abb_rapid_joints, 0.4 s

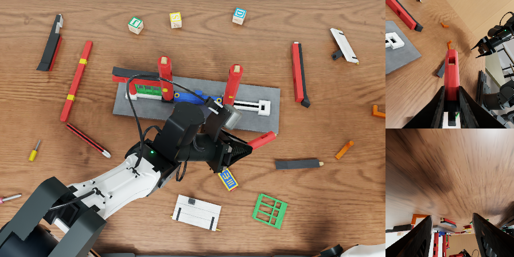R joints -64 112 70 -71 -21 40, 160 -451 54, 16 47 -87, -94 33 0, 53. L joints -39 93 41 21 40 -24, 253 -84 138, 12 -91 -40, -67 -37 64, 20. Camera 31 37 885, 33 -1 -94, 1 -100 1
T_ROB_R: MoveAbsJ [-64.5,111.8,69.8,-71.4,-21.2,39.5], vmax, fine, tool0;
T_ROB_R: g_MoveTo 53.0;
T_ROB_L: MoveAbsJ [-39.4,93.3,40.8,21.5,40.3,-23.5], vmax, fine, tool0;
T_ROB_L: g_MoveTo 19.7;

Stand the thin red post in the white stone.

T_ROB_R: MoveAbsJ [-64.2,111.6,69.7,-71.6,-21.4,39.2], vmax, fine, tool0;
T_ROB_R: g_MoveTo 53.9;
T_ROB_L: MoveAbsJ [-36.1,85.3,29.6,26.1,42.6,-28.3], vmax, fine, tool0;
T_ROB_L: g_MoveTo 6.8;
